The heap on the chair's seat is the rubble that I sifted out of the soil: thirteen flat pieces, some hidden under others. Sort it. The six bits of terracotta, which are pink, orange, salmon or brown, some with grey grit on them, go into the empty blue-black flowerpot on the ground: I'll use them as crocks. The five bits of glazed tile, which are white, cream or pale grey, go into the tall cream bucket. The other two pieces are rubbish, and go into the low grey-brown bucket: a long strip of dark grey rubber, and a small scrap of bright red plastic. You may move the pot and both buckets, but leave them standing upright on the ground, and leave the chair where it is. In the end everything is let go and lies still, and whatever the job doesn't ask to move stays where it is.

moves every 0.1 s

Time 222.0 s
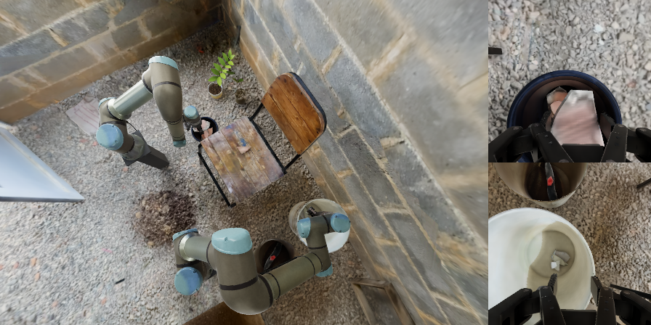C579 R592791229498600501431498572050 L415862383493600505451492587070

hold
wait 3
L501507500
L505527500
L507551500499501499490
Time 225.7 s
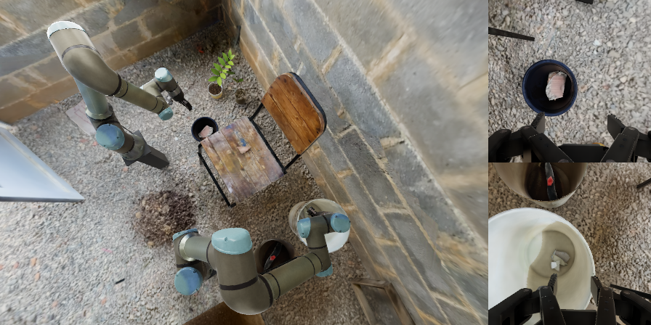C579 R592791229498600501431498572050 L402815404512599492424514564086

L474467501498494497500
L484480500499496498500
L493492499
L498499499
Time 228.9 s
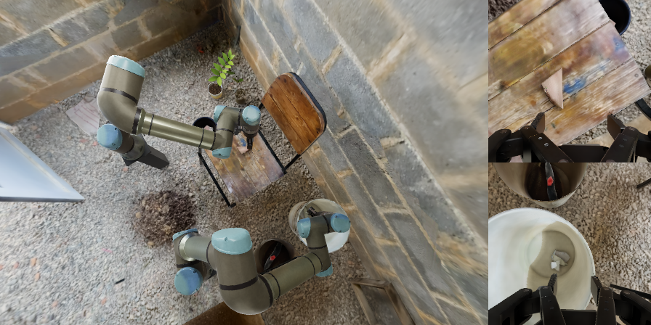C579 R592791229498600501431498572050 L505777332499600500505500600086

L469541454
L483520476
L495504493
hold
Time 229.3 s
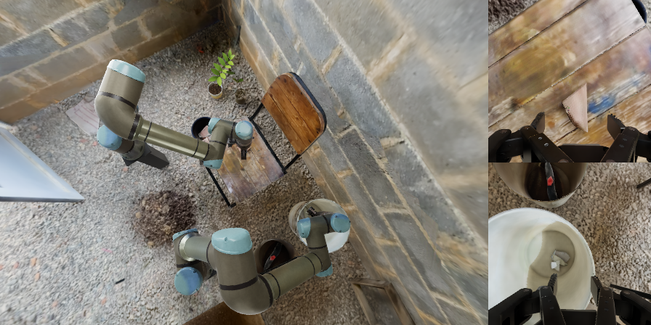C579 R592791229498600501431498572050 L498785323500600500505500600086

hold
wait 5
L499504500500500500476
L498509501500500500476
L498513501500500500478
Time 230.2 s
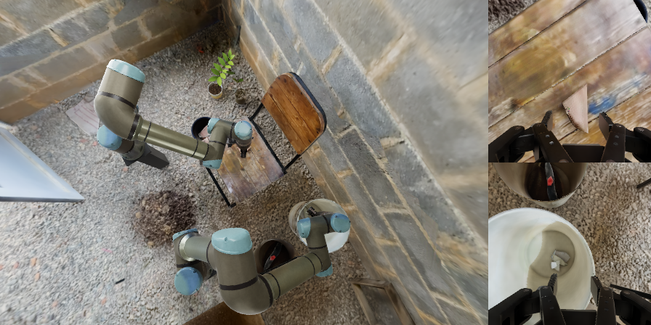C579 R592791229498600501431498572050 L498787323500600500505500600065

L497514501500500500495
L497514500
L496514501
L498515500
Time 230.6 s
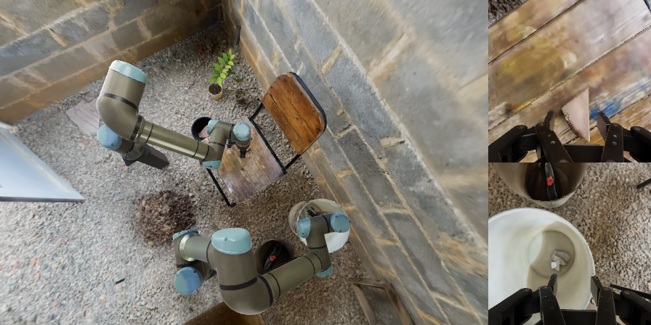C579 R592791229498600501431498572050 L497791323500600500505500600062

L499515500
L500514500
L499512500
L499508501
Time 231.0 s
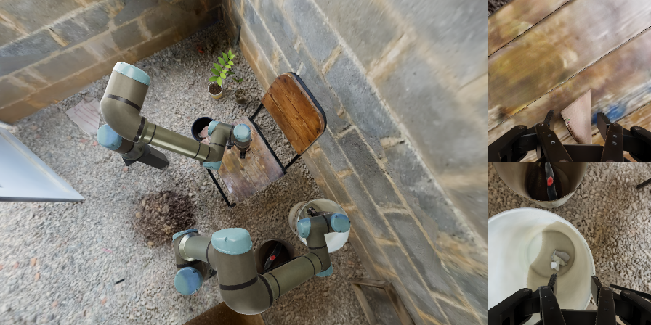C579 R592791229498600501431498572050 L497795323500600500505500600062

L499506501
L500504500500500501460
L500503500500500501460
L500502500500500501460
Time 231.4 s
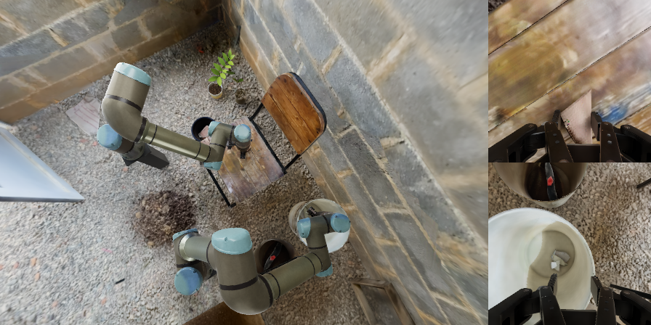C579 R592791229498600501431498572050 L497796323500600500505500600045

L499502500500500500460
L499502500500500500460
L500502500500500500460
L499501501
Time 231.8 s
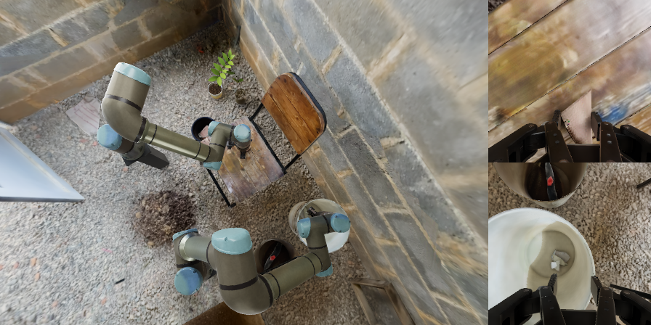C579 R592791229498600501431498572050 L497796323500600500505500600045

L499501501
L499502500
L499502500
L499496500
L499490501
L500485501
L501484500500500500460
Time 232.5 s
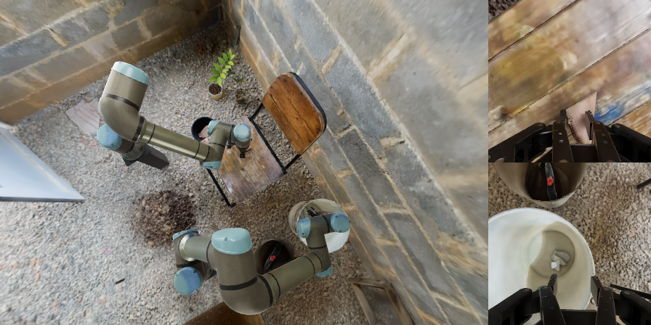C579 R592791229498600501431498572050 L497793323500600500505500600024

L501484500500500500471
L501484500500499500481
L500500500500500500500
L500500500
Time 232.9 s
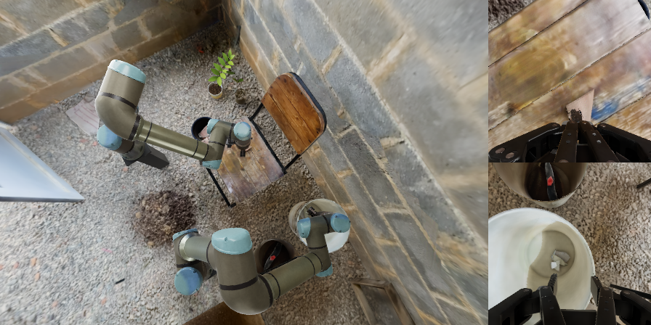C579 R592791229498600501431498572050 L497789323500600500504500600000

L499502500
L500497500
hold
hold
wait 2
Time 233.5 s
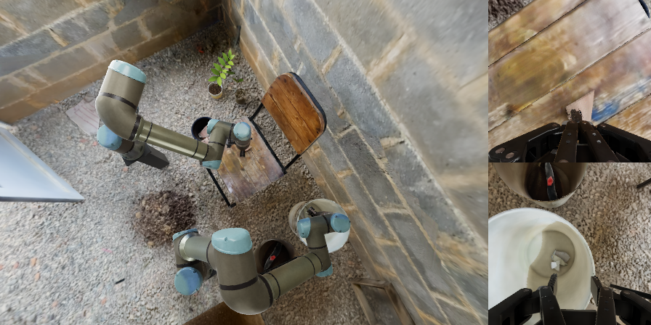C579 R592791229498600501431498572050 L497789323500600500505500600000

L500500500500500500540
L500500500500500500540
L500500500500500500540
L500500500500500500540
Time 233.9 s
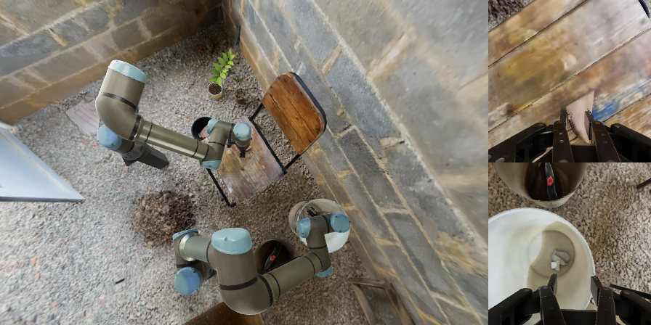C579 R592791229498600501431498572050 L497789323500600500505500600034

L500500500500500500534
L500500500500500500521
L500500500500500500508
hold
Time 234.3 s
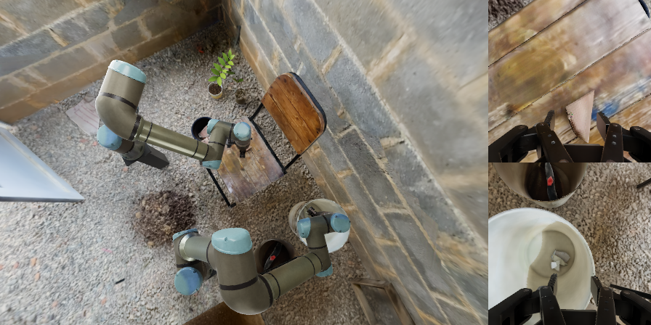C579 R592791229498600501431498572050 L497789323500600500505500600061

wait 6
L500500501
L501499502499502500500
L501499503499503500500
L501499503499503500500
L501500503499503500500
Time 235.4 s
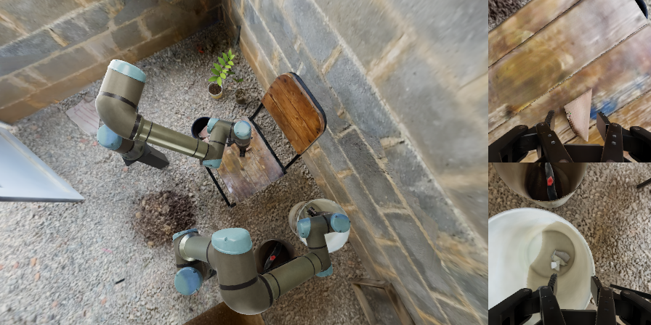C579 R592791229498600501431498572050 L497789324500600499508501600061

L501500503
L501500503499503500500
L500500502
hold
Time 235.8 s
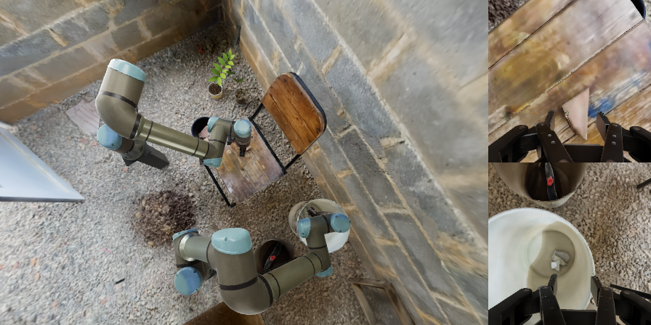C579 R592791229498600501431498572050 L497789325500600498511502599061

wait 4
L499504501
L498506500500501500500
L498507500
L498506500
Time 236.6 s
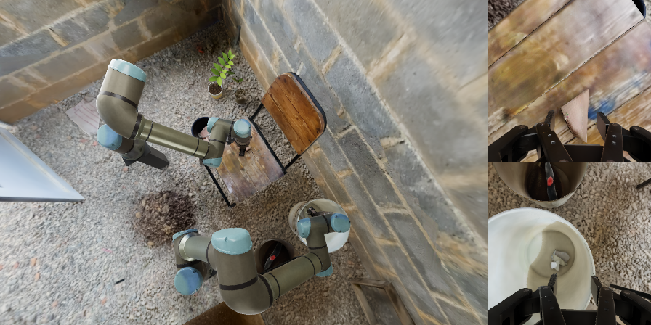C579 R592791229498600501431498572050 L497790325500600498512502599061

L498507499
L497507499
L498505499
L499505500
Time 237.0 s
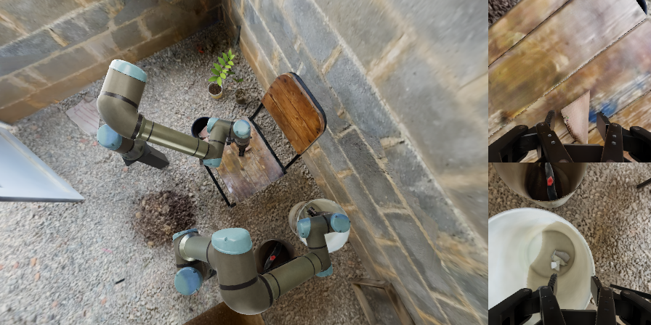C579 R592791229498600501431498572050 L496792325500600498512502599061

L499505499
L500506499
L499505499
L499505500
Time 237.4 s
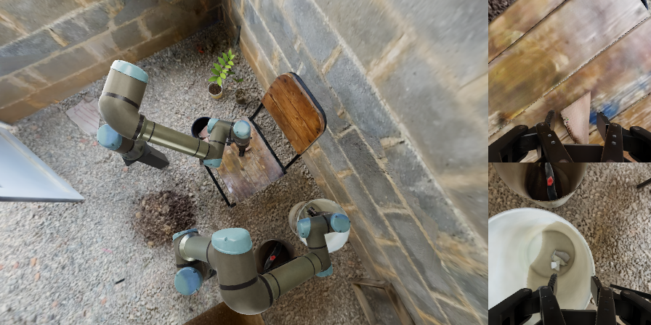C579 R592791229498600501431498572050 L496793325500600498512502599061

L499504500
L499504499
L500504499
L500504499
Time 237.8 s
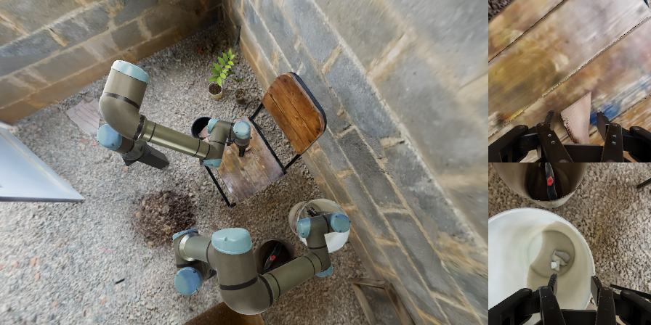C579 R592791229498600501431498572050 L496794325500600498512502599061

L499504500
L500503499
L499504499
L500504499
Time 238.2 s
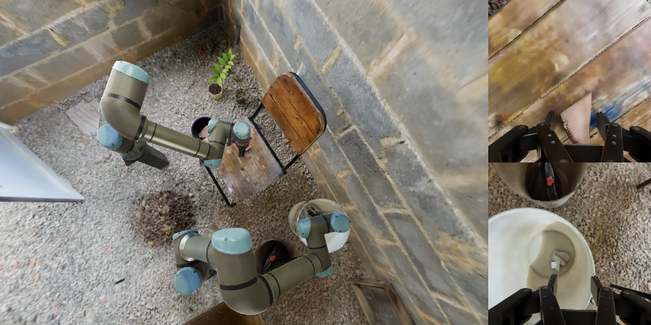C579 R592791229498600501431498572050 L496795325500600498512502599061

L500504499
L499504500
L499504500
L499503500500500501460
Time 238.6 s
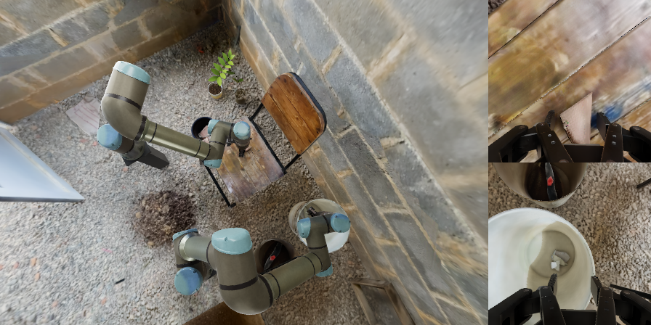C579 R592791229498600501431498572050 L496796325500600498512502599060

L499502499500501501460
L500501499500501500460
L499498500500500500460
L500499500500500500460
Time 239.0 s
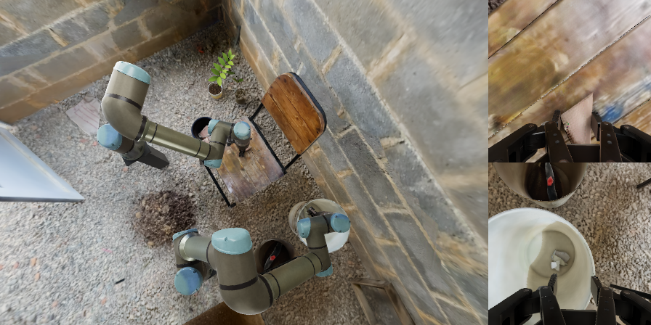C579 R592791229498600501431498572050 L496796325499600498512502599045

L499499501500500500460
hold
hold
hold
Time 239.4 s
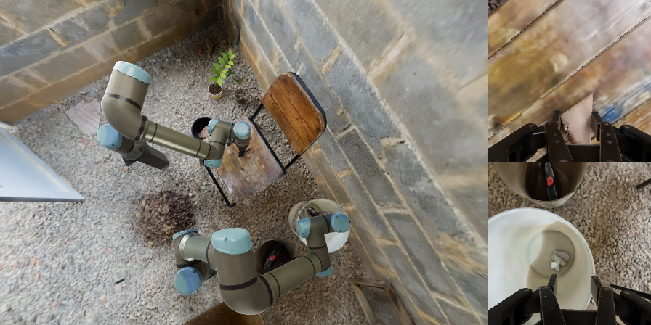C579 R592791229498600501431498572050 L496796325500600498512502599045

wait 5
L500499500
hold
L500499500
L499499500
hold
L500498500
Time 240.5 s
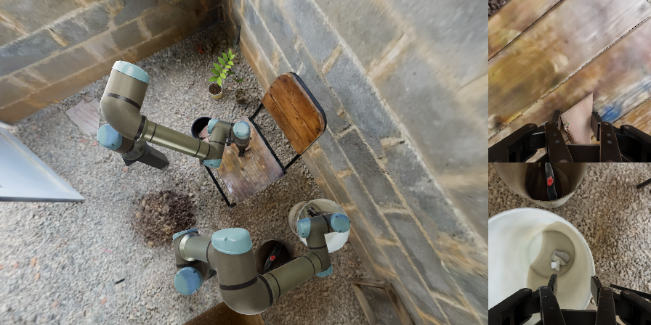C579 R592791229498600501431498572050 L496795325500600498512502599045

L500498500
L500497500
L501492500
L501489500
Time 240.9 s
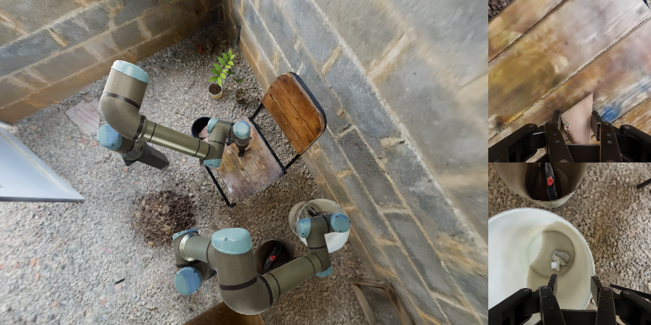C579 R592791229498600501431498572050 L496794325499600498512502599045

L501485499
L501485500
L501484500
L501484500
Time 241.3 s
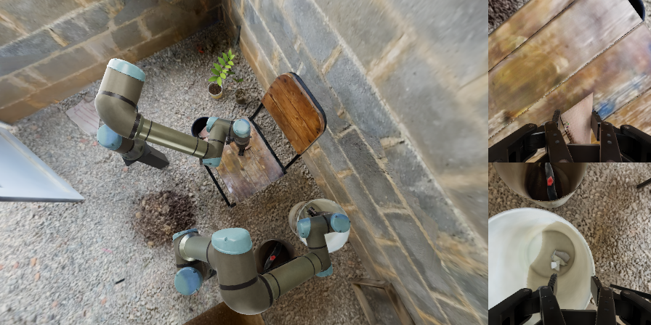C579 R592791229498600501431498572050 L496789325499600498512502599045

L501484500
L501484499
L501490499
L501495500
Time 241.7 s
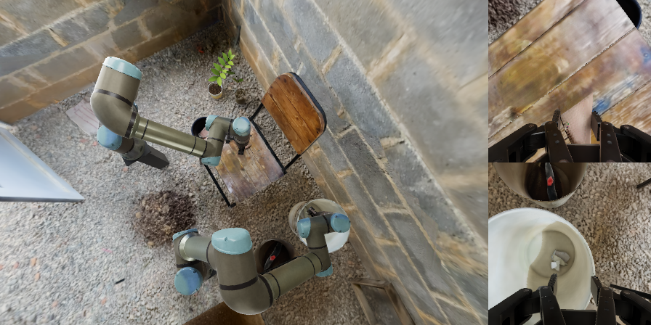C579 R592791229498600501431498572050 L496784325499600498512502599045

hold
hold
L497500507499498500490
L487501527498494500490
L470504554497487499490
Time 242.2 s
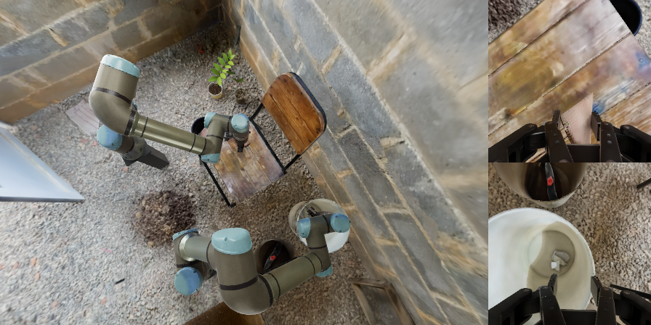C579 R592791229498600501431498572050 L493785331500600496508504600045

L451506578496481499490
L433508590494477498490
L417509592493474497490
L406510586493473496490
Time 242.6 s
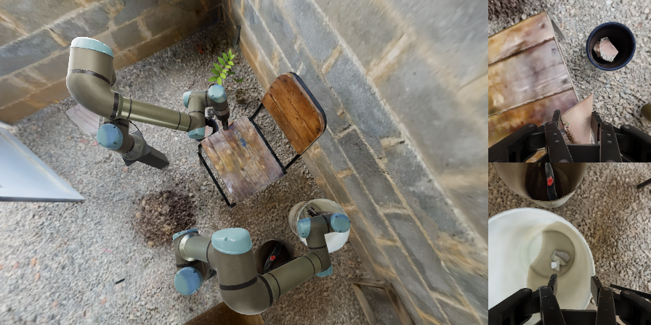C579 R592791229498600501431498572050 L468788363504599490479511597045

L400510574494473497490
L402509559495475497490
L412508542495478497490
L431506527496482497490
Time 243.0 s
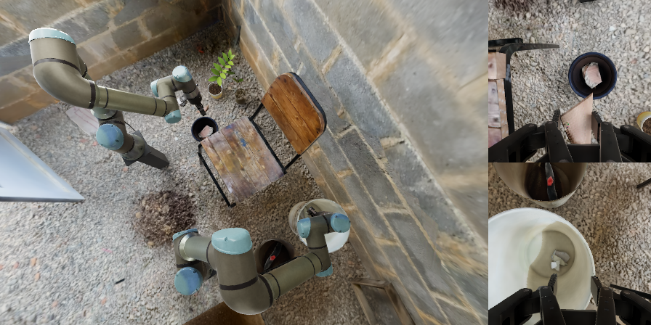C579 R592791229498600501431498572050 L433791384512598486451519585045

L456505514497489498490
L481502505499495499490
L496501501
hold
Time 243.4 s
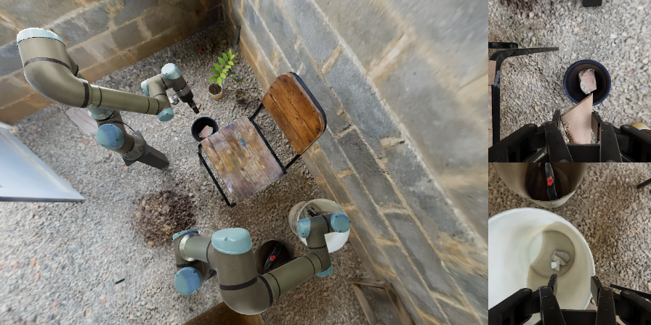C579 R592791229498600501431498572050 L425792386515598485445521581045

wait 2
L501503500
L505511501
L511524502501501501490
L516537503
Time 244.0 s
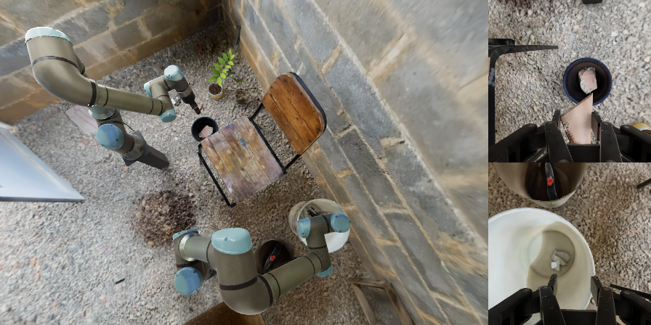C579 R592791229498600501431498572050 L428797387514598485446520582045

L519549504502502502490
L519560504501502502490
L518570502502503503490
L513579500501503503490
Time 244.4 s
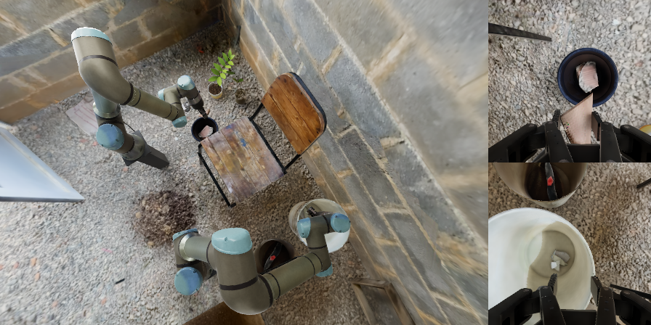C579 R592791229498600501431498572050 L434820388511599487447517583045

L507585497502503503490
L500589495502503503490
L492589492502503503490
L486587491502503503490
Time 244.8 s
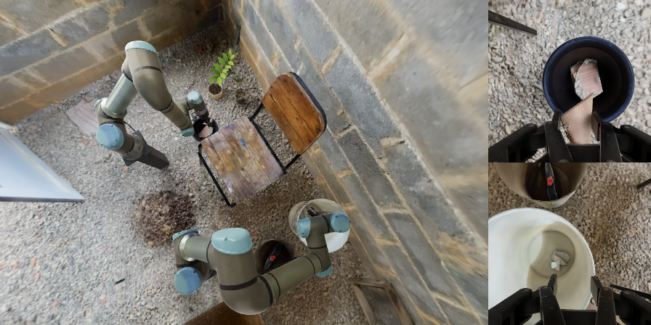C579 R592791229498600501431498572050 L434852386507599489450513586045

L480582489501503502490
L476574489502503502490
L473564489
L475552490501502502490
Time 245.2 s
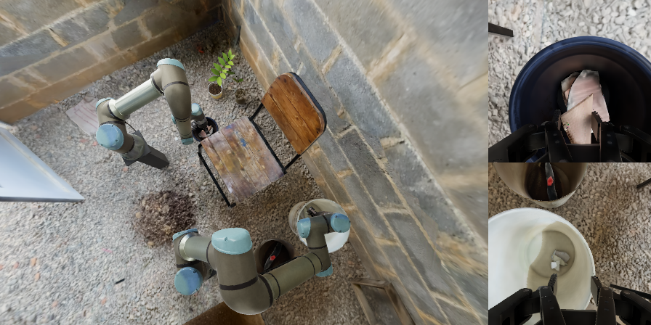C579 R592791229498600501431498572050 L425878382504599491452510587045

L479539492
L487523495
L494510498
L499503500
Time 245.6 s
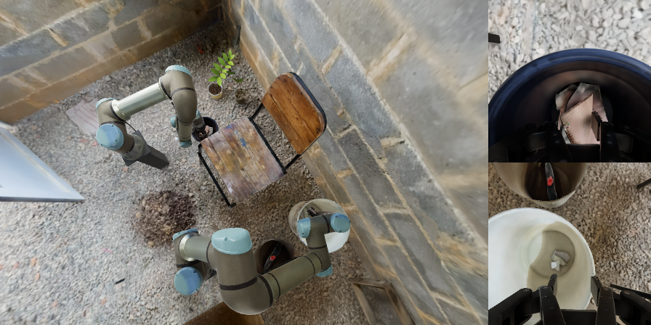C579 R592791229498600501431498572050 L421886380503599491453510588045

hold
hold
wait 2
L500501500501500500516
L500501500501500500516
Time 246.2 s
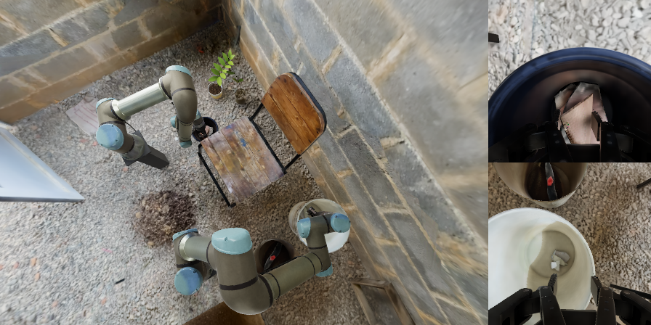C579 R592791229498600501431498572050 L421887381503600491453509588048

L500500500500500500516
L500499499500500500510
hold
hold
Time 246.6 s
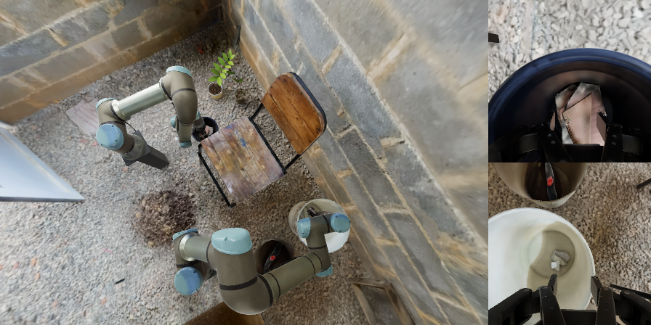C579 R592791229498600501431498572050 L421887380503600491453509588061

hold
hold
L503496502
L511487506
L522472512499498499500
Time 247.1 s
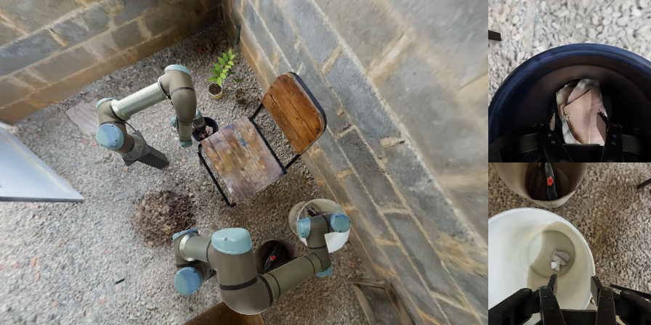C579 R592791229498600501431498572050 L423884382503600491453509588061

L533455517499497499500
L539440521499496498500
L541427524499496498500
L538416527499496497500
